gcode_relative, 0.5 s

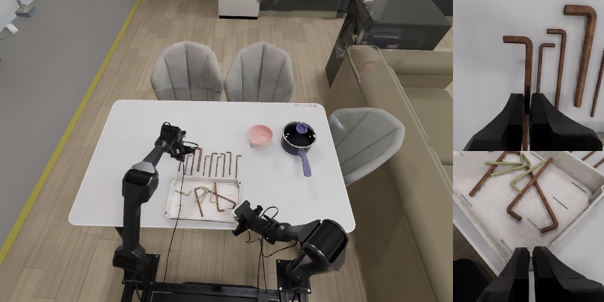R 203 -80 54, 48 50 -72, 72 -69 0, 2. L 468 199 66, 8 -1 -100, -3 -100 1, 5. Camera -140 -42 1045, 56 2 -83, 4 -100 0

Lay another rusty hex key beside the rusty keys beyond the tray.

T1 G91 G1 X0.0 Y0.0 Z0.0 A0.0 B0.0 C0.0 S2.5
T2 G91 G1 X6.8 Y8.9 Z-21.5 A0.3 B0.6 C0.7 S0.0
